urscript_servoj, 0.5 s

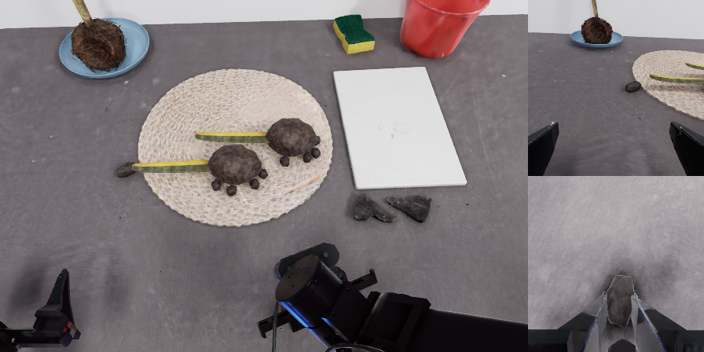R joints 53 91 38 -6 19 26, 246 -66 15, 53 21 -82, 36 -93 0, 19. L joints -1 2 0 -11 2 -3, 235 294 113, 97 -5 -24, -4 -100 6, 92. Camera 75 -4 602, 53 -1 -84, -3 -100 0
servoj([0.9289, 1.5899, 0.6635, -0.1006, 0.3324, 0.4564]) # right
rq_move(202) # right
servoj([-0.0104, 0.0305, 0.0000, -0.1999, 0.0436, -0.0471]) # left
rq_move(1) # left

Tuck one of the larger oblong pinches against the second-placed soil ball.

servoj([0.9316, 1.5192, 0.7198, -0.2329, 0.3436, 0.4646]) # right
rq_move(225) # right
